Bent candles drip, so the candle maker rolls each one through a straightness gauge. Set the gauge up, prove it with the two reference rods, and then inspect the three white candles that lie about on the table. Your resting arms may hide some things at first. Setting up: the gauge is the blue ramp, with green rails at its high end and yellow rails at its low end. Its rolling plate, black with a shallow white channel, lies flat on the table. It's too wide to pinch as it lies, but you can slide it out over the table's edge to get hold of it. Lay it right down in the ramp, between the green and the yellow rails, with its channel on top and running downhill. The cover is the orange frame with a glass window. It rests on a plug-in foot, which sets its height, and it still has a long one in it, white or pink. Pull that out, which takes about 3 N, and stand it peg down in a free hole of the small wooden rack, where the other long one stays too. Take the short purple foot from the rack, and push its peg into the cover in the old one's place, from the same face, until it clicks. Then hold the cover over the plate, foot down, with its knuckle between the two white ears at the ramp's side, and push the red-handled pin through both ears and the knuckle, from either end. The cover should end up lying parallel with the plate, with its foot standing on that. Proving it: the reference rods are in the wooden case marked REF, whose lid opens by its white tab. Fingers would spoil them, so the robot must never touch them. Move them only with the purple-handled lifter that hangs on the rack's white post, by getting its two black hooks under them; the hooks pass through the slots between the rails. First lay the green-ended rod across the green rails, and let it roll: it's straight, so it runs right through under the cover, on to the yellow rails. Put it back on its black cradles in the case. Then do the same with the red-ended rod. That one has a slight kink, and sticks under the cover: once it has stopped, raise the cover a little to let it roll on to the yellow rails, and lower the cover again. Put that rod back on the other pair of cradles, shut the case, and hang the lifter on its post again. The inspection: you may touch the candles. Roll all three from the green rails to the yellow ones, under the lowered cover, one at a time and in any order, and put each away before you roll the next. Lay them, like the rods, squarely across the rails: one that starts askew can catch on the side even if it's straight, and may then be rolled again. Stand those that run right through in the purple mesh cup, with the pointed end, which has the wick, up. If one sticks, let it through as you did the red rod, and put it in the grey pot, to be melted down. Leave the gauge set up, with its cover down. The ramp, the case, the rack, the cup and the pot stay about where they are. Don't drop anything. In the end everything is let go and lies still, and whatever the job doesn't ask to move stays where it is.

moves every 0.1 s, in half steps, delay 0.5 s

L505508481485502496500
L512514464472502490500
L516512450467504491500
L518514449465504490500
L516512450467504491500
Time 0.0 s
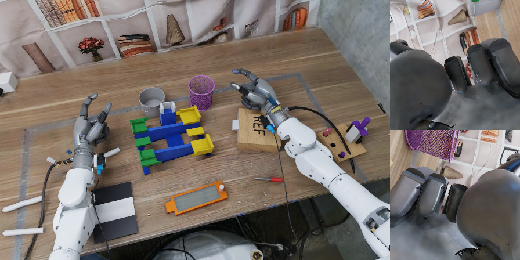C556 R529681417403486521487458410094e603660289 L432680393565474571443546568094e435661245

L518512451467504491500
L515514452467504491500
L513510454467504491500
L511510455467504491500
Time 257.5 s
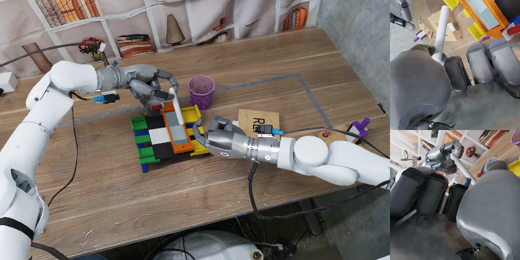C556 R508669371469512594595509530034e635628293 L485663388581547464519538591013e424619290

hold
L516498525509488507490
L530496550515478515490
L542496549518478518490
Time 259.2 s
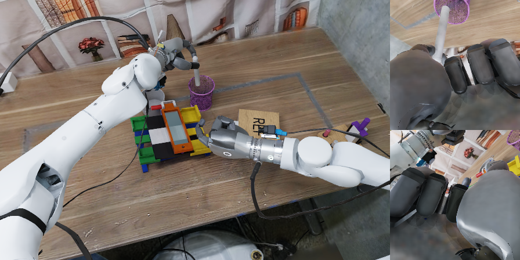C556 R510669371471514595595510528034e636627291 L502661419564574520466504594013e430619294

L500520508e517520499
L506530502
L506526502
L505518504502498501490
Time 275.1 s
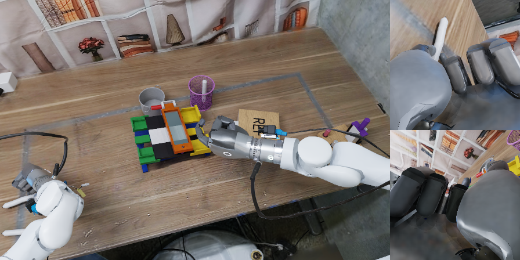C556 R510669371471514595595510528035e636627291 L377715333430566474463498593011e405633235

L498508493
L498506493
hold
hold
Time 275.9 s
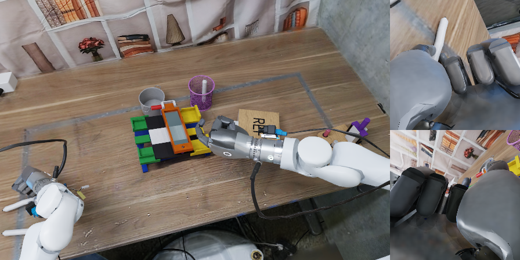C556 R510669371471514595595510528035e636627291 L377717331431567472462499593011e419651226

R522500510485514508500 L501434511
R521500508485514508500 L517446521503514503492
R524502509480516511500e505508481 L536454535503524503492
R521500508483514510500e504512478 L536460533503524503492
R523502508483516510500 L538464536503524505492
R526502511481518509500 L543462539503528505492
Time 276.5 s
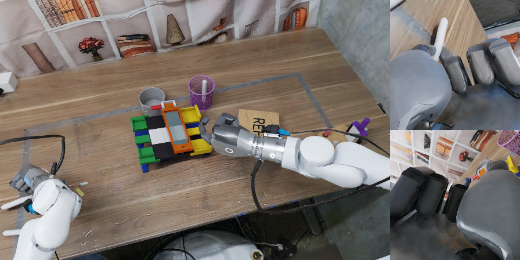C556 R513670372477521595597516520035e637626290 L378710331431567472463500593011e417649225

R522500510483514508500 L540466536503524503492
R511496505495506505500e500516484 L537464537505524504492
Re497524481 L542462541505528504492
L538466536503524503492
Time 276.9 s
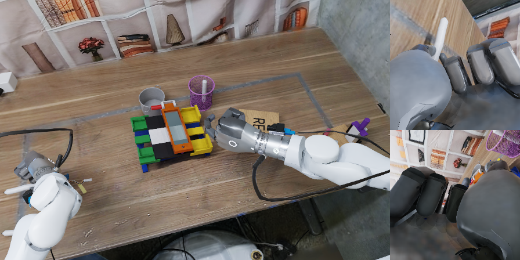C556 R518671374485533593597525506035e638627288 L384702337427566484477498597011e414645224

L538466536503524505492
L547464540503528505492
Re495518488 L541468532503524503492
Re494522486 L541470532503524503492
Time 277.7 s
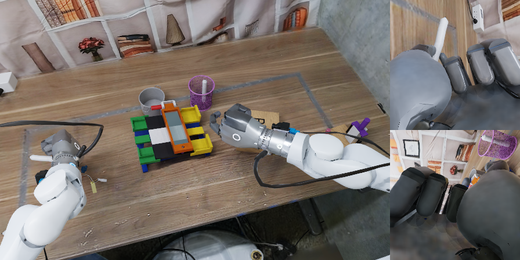C556 R521671376491540591596529497035e638629285 L402690352424563515514494599011e409639226

Re496514493 L541478524501522504492
Re494516490 L541478524501524504492
L555478528498530506492
L540480522501522504492
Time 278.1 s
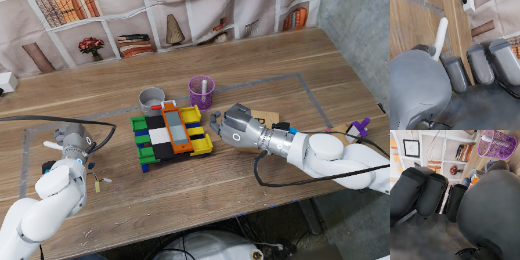C556 R521671376491540591595530497035e637631283 L411686357427562528531493595011e407636228

L541478524501524504492
L556484524496530505492
L536484519499520504492
L538484519499522504492
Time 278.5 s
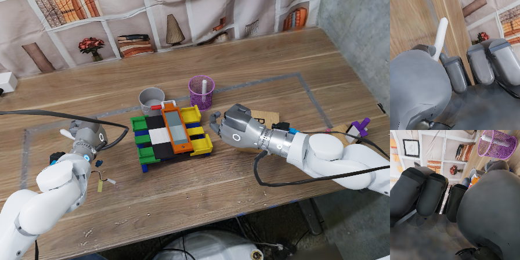C556 R521671376491540591595530497035e637633282 L421683362432560541549495587011e406634230

L555492518494532507492
L565494520492534506492
Re495510495 L563492520492534506492
Re495510495 L564498516492534506492
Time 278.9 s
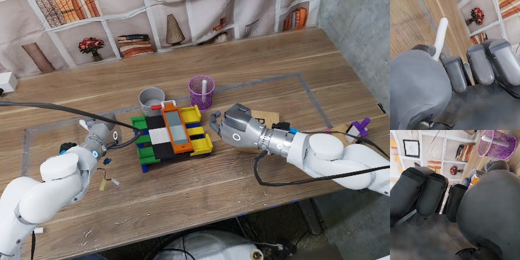C556 R521671376491540591595530497035e637633282 L432680366439560552564498577011e405632235

L561502513490534506492
L537500510495520505492
L530498513496516505492
L536504506493520504492
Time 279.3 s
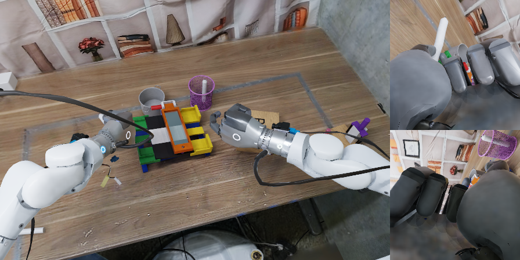C556 R521671376491540591595530497035e637633282 L443680368450561561580505560011e405631242

L540504505493520502492
L520498510497512503492
L509508507498506501492
L503514505
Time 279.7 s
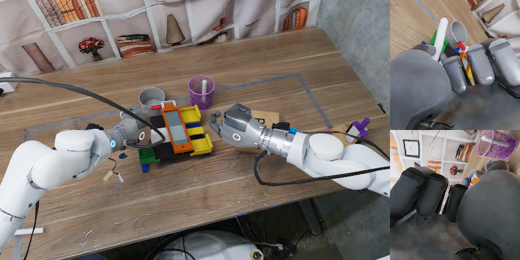C556 R521671376491540591595530497035e637634281 L454682369460563567590511543011e406630250

L504518501499504502492
L504516499
L504514499498504499492
L503512503
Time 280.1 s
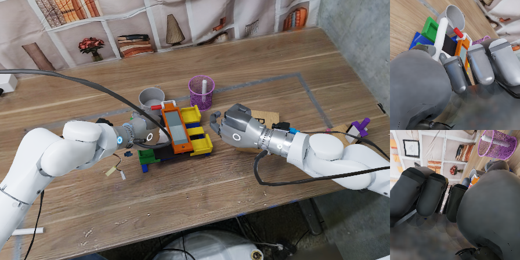C556 R521671376491540591595530497035e637634281 L460684370467565568594514532011e407630256

L503514503
L503510503500502500492
L502506501
hold
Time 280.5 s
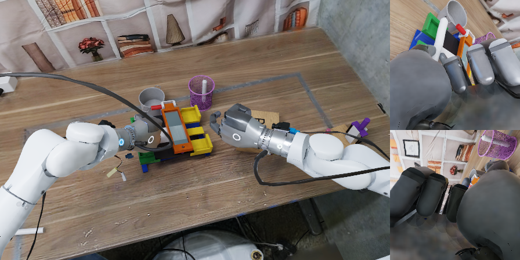C556 R521671376491540591595530497035e637634281 L460687370467566568594515530011e407630256

L499496504
hold
hold
hold
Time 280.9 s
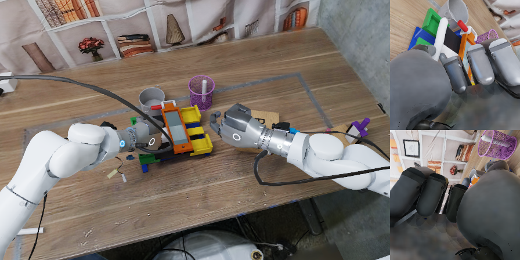C556 R521671376491540591595530497035e637634281 L461689370469566568595515528011e408631257

hold
hold
L501520498501500502492
L501536496503502503492
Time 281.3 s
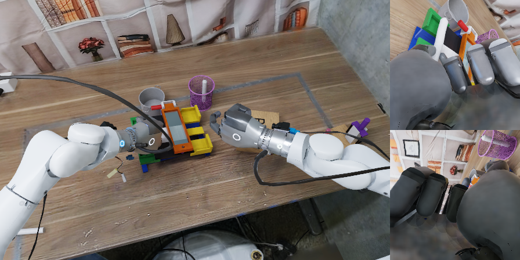C556 R521671376491540591595530497035e637634281 L461689370469566568595515528011e408631257

L505536489
L499530487
L495524495
L495518495500498500520
L497510495500500500520
L497506497500500500513
L499504498
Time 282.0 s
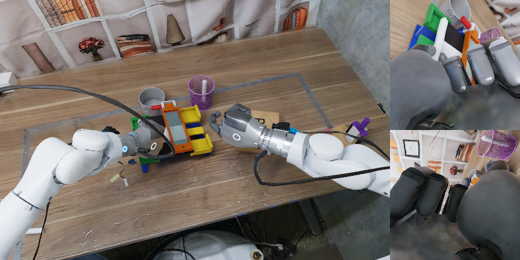C556 R521671376491540591595530497035e637634281 L462694370469564570595516527011e408632255

L497504495
L497504495
L497504497
L499502498
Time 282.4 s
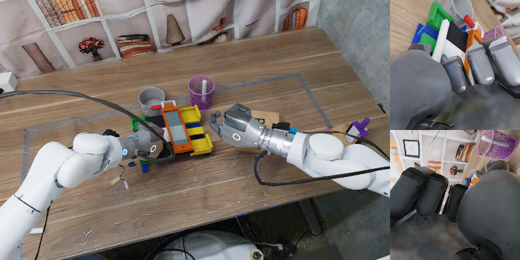C556 R521671376491540591595530497035e637634281 L461696370469564570595516528025e408633254

hold
L506484500
L512464501
L511466505
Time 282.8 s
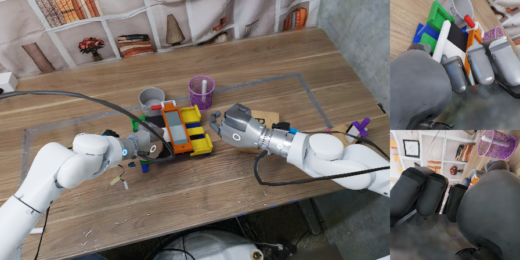C556 R521671376491540591595530497035e637634281 L461696370469564570595516528026e408633254

L505484505
hold
hold
hold
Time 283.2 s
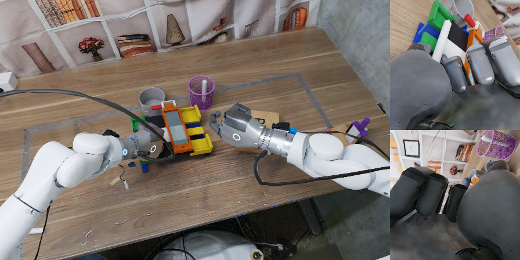C556 R521671376491540591595530497035e637634281 L461696369469565569595516528026e408633255

hold
hold
hold
L510474503502494494500
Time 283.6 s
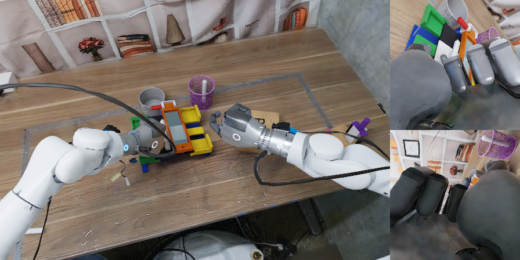C556 R521671376491540591595530497035e637634281 L463691370469564570595515528026e408632256

L521446506505486489500
L528448512511480482500
L530468511513474477500
L530486504511472474505
L532488503511472474505
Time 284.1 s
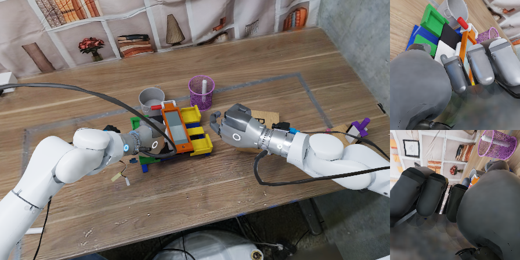C556 R521671376491540591595530497035e637634281 L463691370469565570595515529026e408633255

L531490502507472475500
L531490500506472473500
L527488501503470474500
L525490499499470473500
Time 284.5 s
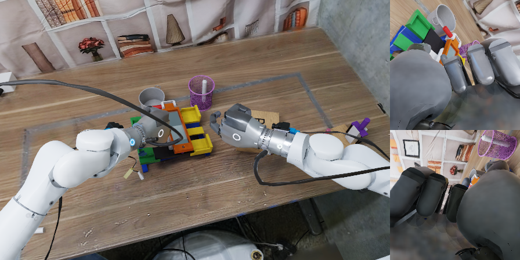C556 R521671376491540591595530497035e637634281 L467682373466563569591502542026e410636253

L525488499497472472500
L521490500493470473500
L519492499491470474500
L519488499492472475500
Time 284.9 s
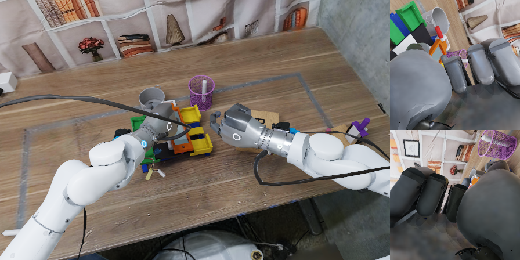C556 R521671376491540591595530497035e637634281 L472678374463565567578483560030e415645249

L519492497491472473500
L520496495491472473500
L519500493491472474500
L519504491489470474500
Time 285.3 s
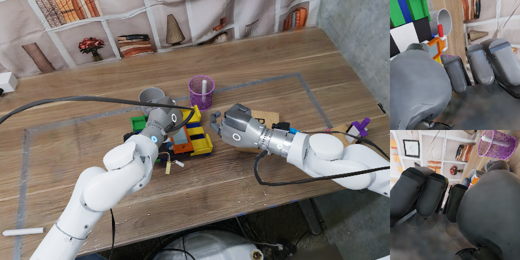C556 R521671376491540591595530497035e637634281 L476676374461573556559473576030e423653248

L522508489487472473500
L524514488487474473500
L523518486487472473500
L524522482485472473500
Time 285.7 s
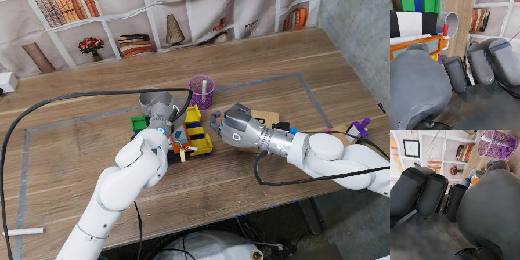C556 R521671376491540591595530497035e637634281 L479674374466584542533469589030e435660250

L525526478484474475505
L522526479484474475505
L525528478485474473500
L522526479486474475500
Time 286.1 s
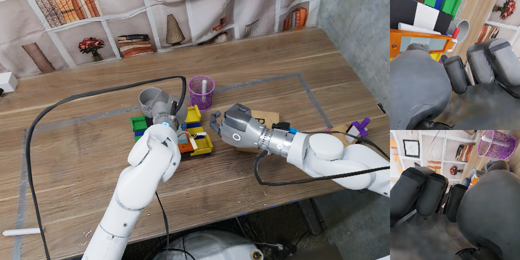C556 R521671376491540591595530497035e637634281 L483676372475593528508474596030e446664251

L515518485490484485500
L510520493494494492500e534506489
L503524497497496495500e530506483
L504528495497496495500
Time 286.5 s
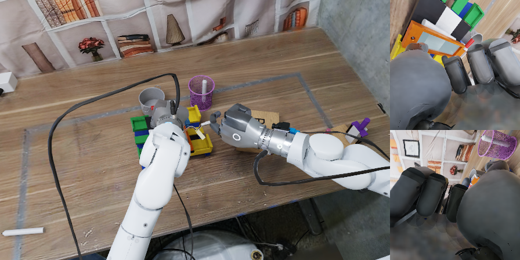C556 R521671376491540591595530497035e637634281 L487680368488598514485484598034e457667251

L501524496497496497500
L499520498
L501518498499496498500
L499520498e522502488
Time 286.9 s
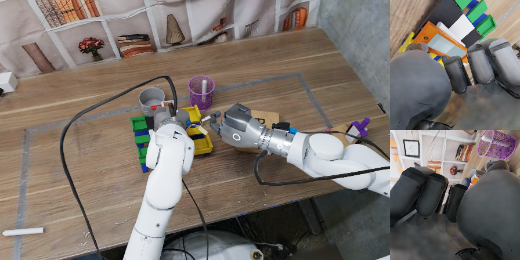C556 R521671376491540591595530497035e637634281 L490683365497600508474492596034e465668250

L501518496499496498500e524502488
L501512496
L501506498
L498504499
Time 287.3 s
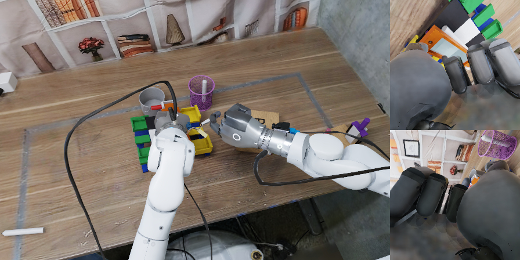C556 R521671376491540591595530497035e637634281 L490687365499600506472494596034e467668248

L498504499
L498504499
hold
hold
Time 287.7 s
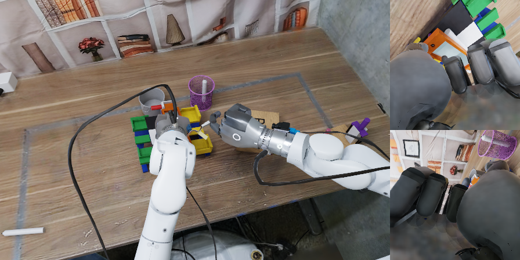C556 R521671376491540591595530497035e637634281 L490689364500600506470494595034e470669247

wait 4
L499510502
L499518502
L499522498
L499514498
L498512499
L498512499
L499516498e515502492
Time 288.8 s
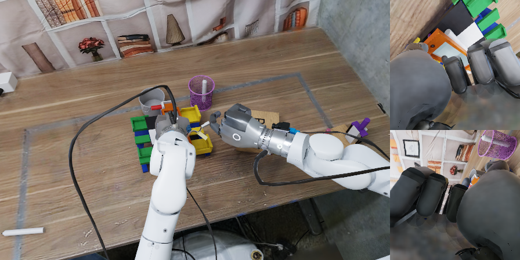C556 R521671376491540591595530497035e637634281 L490690365500600506470494595034e470669246

L501518498e517500490
L504514499
L502506499498502499465
L500502500498502499465
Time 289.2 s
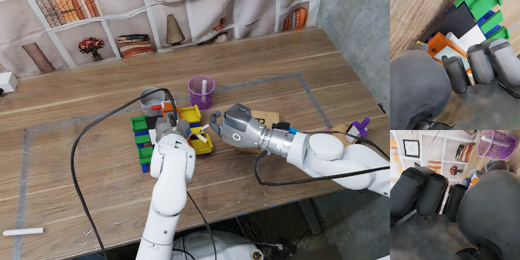C556 R521671376491540591595530497035e637634281 L490693365500600506470494595034e470669245

L500500500500502500482
L500500500500502500482
L500500500500500500482
hold
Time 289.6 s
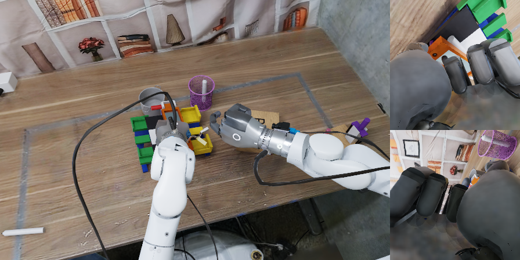C556 R521671376491540591595530497035e637634281 L490696365500600506470494595028e472669244

hold
hold
hold
hold
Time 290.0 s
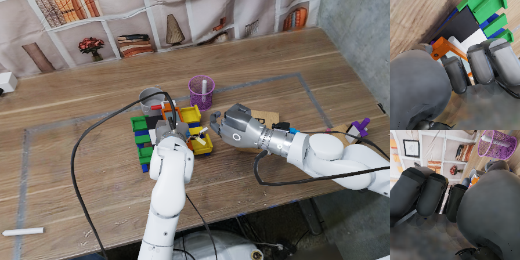C556 R521671376491540591595530497035e637634281 L490696365500600505470495595021e472669244

hold
L501492502494500498490
L503482503488500497490
L503478505487498496490
L503478505488498497490
L503478505488498497490
L503478505487498496490e518486540
L501486504492500498490e514490525
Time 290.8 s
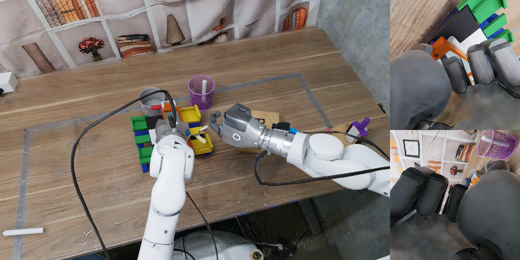C556 R521671376491540591595530497035e637634281 L490695365501600503470498595021e472669246

L501494502
hold
hold
hold
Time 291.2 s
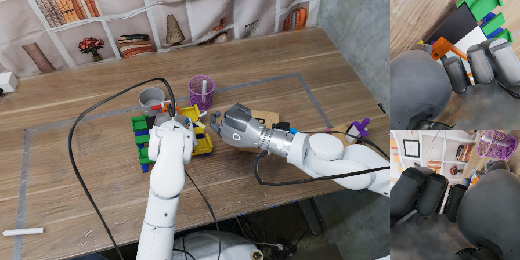C556 R521671376491540591595530497035e637634281 L491691365503600494468507595021e474667253

hold
hold
hold
hold
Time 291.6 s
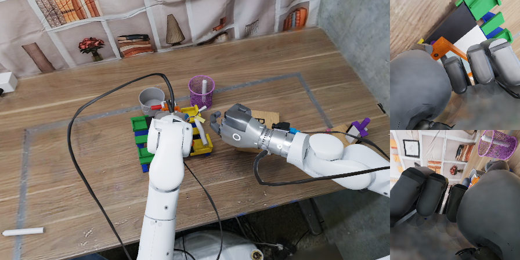C556 R521671376491540591595530497035e637634281 L491690365504600492468509594021e475666255

hold
L500508500506502502490
L499516498512502503490
L497522495513502504490
L497522495513502504490
L497518495512502503490
L499516496510502503490
L499508498506500502516
L501504498502500501516e509502490
L501500498500500500513e510500494
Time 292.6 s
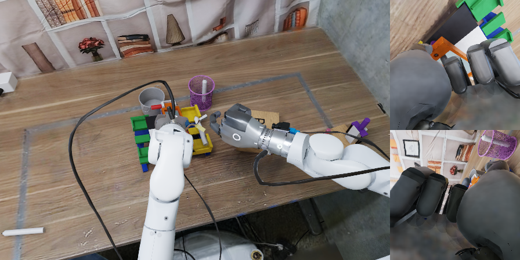C556 R521671376491540591595530497035e637634281 L490693365502600499469502595021e474668250

hold
L497502497
L497502497
L497502497
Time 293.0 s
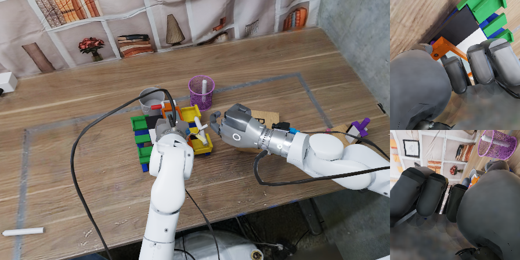C556 R521671376491540591595530497035e637634281 L490695365501600504470496595026e474669245

hold
hold
L498476499502500501500
L498450499504500501500
L499458504
L503480505
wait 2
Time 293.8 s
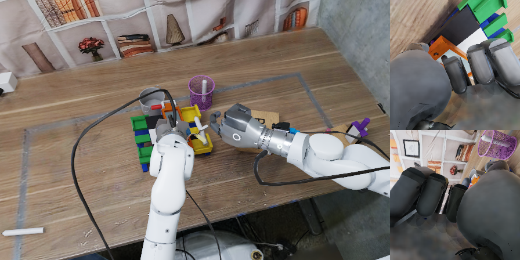C556 R521671376491540591595530497035e637634281 L490695364501600504470497595032e475669245

hold
hold
hold
hold
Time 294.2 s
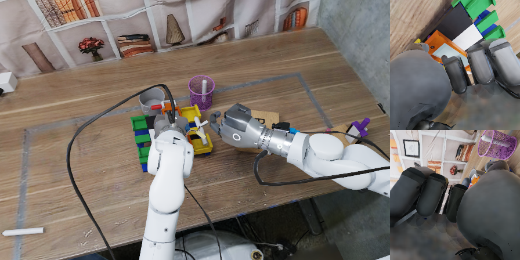C556 R521671376491540591595530497035e636635282 L490689364500600505470495595032e475669246

R484524506490488497500 L483476495
R470548510481476493500 L468452489
R476542520483476493500 L441462488
R479528521487480494500 L430486484
R482526518487482494500 L423504478e477506479
R477528514483478495500 L452506485e494504484
R475530516479474494500 L481504493
R476526518479474494496
R478520519478476496500
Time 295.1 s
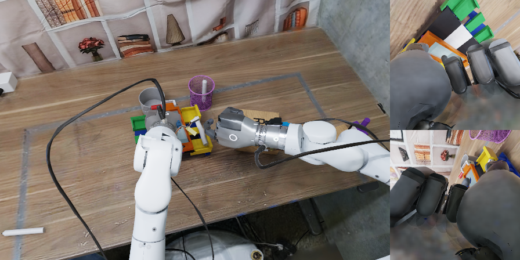C556 R516679376479551583596526508035e633636288 L483682362501600506471495596032e472669246

R481514517476476495500
R483510516475476493500
R488508520485486496500 Le519500499
R491510518494494498500 Le521500500
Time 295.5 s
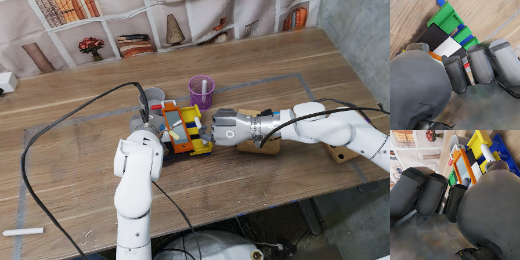C556 R512687377467563570594525522035e626637299 L476682360500600506470495595032e470669244

R496516507
R497516503496498499500
R496514505496498499500
R496514507496498499500
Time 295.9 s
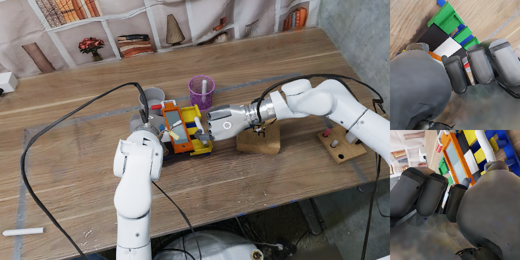C556 R508691377459575553591526533033e616636311 L476682360500600506470495595032e470669244

R496514505496496499500
R499508504
Le512498501
Le512498501
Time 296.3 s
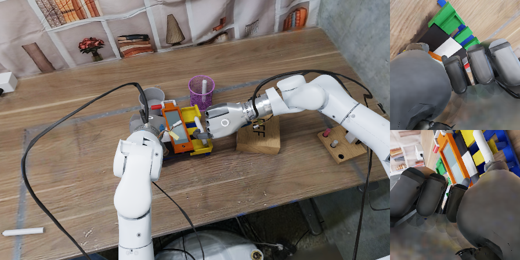C556 R507694379458577549590527535033e612636315 L476683360500600505470495595032e472669244

hold
hold
hold
R497516503
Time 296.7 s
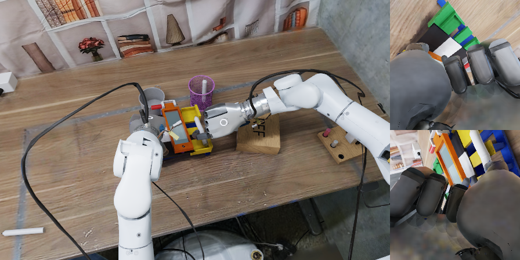C556 R506696380458578546589527536033e609636316 L476683360500600506470495595032e472669244

R496528505502500501500
R495530505
R497524503
R498518501
R497514503
